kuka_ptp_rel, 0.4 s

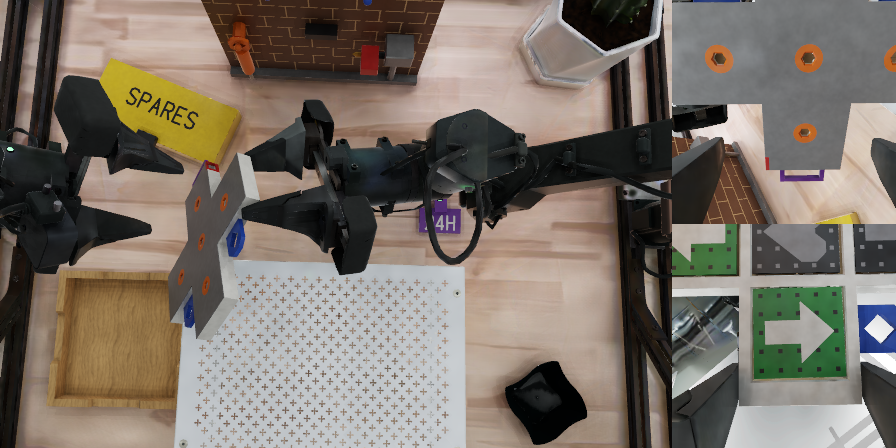R joints -1 107 55 65 -10 -141, -19 67 293, -16 96 24, -78 -27 56, 61. L joints -8 57 56 -42 -7 46, -28 163 260, 0 -77 -64, -62 50 -60, 75. Camera -116 -12 742, 14 0 -99, 3 -100 0

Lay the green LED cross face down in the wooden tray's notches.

R: PTP_REL {A1 0.02, A2 0.01, A3 -0.06, A4 -0.01, A5 0.06, A6 0.04}
R: GRIP(20.1)
L: GRIP(76.2)
